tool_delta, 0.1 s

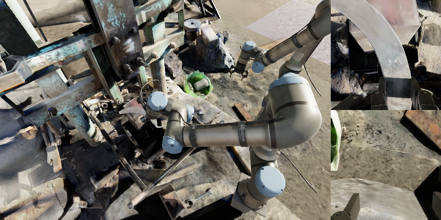R 580 1039 1142, 0 100 1, 88 0 -47, 87. L -80 828 596, -16 91 39, 81 -10 58, 31. Camera 1262, 0 79 62, 100 0 0

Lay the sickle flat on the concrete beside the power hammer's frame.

R500500500500500500501 L491503494500500500469
